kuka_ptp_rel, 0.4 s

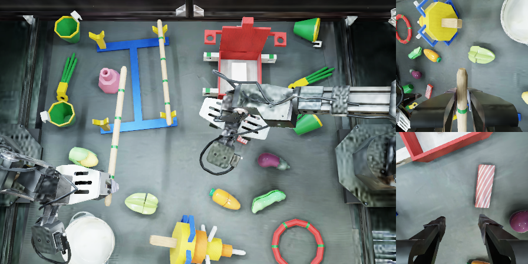R joints -12 9 19 0 60 -80, 81 -104 75, 1 2 -100, -37 -93 -2, 42. L joints -20 -23 34 10 52 69, -76 147 206, -3 -48 -88, 5 88 -48, 9. Camera -151 -21 908, 26 0 -97, 0 -100 0

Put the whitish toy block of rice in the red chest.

R: PTP_REL {A1 -0.08, A2 0.07, A3 -0.01, A4 0.01, A5 0.00, A6 -0.04}
R: GRIP(42.2)
L: GRIP(0.0)
